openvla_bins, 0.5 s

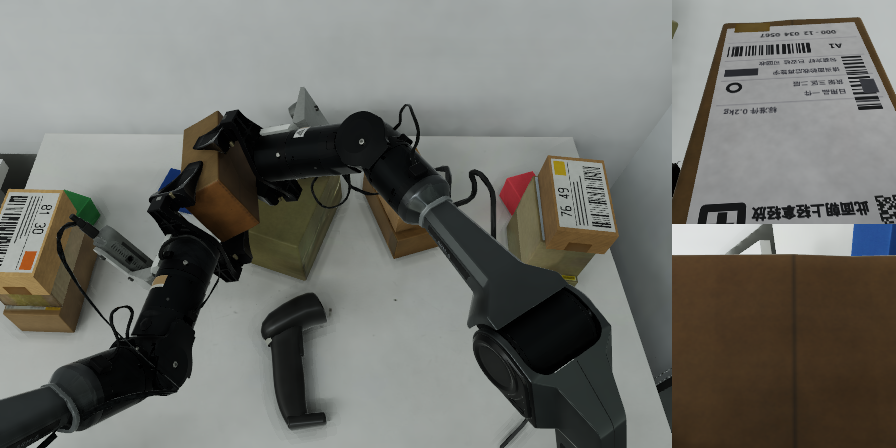R -145 -76 710, -83 4 55, 47 59 66, 79. L -146 -33 679, 19 -79 58, -46 -60 -66, 93. Camera 779, 3 -55 -83

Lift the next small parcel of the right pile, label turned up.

128 128 128 128 128 128 100 128 128 128 128 128 128 255
